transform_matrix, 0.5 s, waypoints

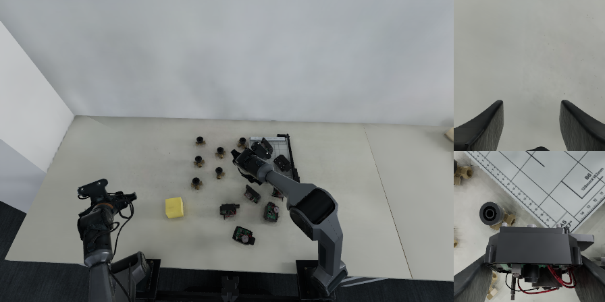R 379 -62 74, 37 -6 -93, -71 -67 -24, 64. L 198 386 171, 58 28 -77, 44 -90 0, 45. Camera -94 -2 937, 54 2 -84, 4 -100 0
right matrix: 0.603 -0.708 0.368 0.379 -0.743 -0.666 -0.062 -0.062 0.289 -0.236 -0.928 0.074; gripper: 0.064
left matrix: 0.689 0.438 0.578 0.198 0.334 -0.899 0.282 0.386 0.643 -0.002 -0.766 0.171; gripper: 0.045

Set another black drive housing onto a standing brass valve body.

right matrix: 0.520 -0.833 0.187 0.352 -0.846 -0.473 0.244 0.008 -0.115 -0.285 -0.952 0.099; gripper: 0.050
left matrix: 0.688 0.440 0.577 0.197 0.335 -0.898 0.284 0.386 0.643 -0.002 -0.766 0.171
